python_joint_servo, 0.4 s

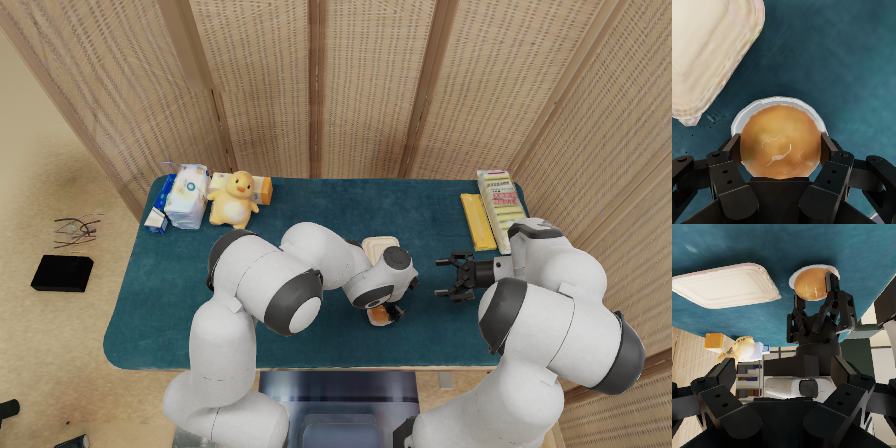R joints 13 4 -39 -144 60 101 -15, 403 -234 187, 9 88 -47, -99 10 0, 85. L joints -15 22 -26 -137 21 155 -60, 359 -96 38, -1 -1 -100, -70 -72 1, 66. Camera -117 39 1242, 54 2 -84, 6 -100 2
right.servo_j([0.222, 0.077, -0.684, -2.508, 1.045, 1.762, -0.256])
right.gripper.move(0.085)
left.servo_j([-0.256, 0.384, -0.455, -2.385, 0.374, 2.703, -1.044])
left.gripper.move(0.066)

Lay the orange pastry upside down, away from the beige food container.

left.servo_j([-0.082, 0.242, -0.636, -2.367, -0.038, 2.624, -0.871])
